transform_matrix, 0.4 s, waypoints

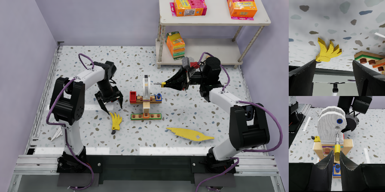R 308 -85 229, -3 100 -1, 100 3 1, 10. L 267 163 50, -21 -14 -97, 46 -89 3, 70. Camera -170 15 961, 49 0 -87, 0 -100 1
right matrix: -0.007 0.999 -0.033 0.308 0.010 0.033 0.999 -0.085 1.000 0.007 -0.010 0.229; gripper: 0.010
left matrix: 0.860 0.464 -0.214 0.267 0.443 -0.885 -0.140 0.163 -0.254 0.025 -0.967 0.050; gripper: 0.070

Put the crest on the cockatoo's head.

right matrix: -0.004 0.999 -0.042 0.308 0.016 0.042 0.999 -0.085 1.000 0.003 -0.016 0.229; gripper: 0.000
left matrix: 0.854 0.457 -0.247 0.257 0.442 -0.889 -0.118 0.167 -0.274 -0.009 -0.962 0.045; gripper: 0.071
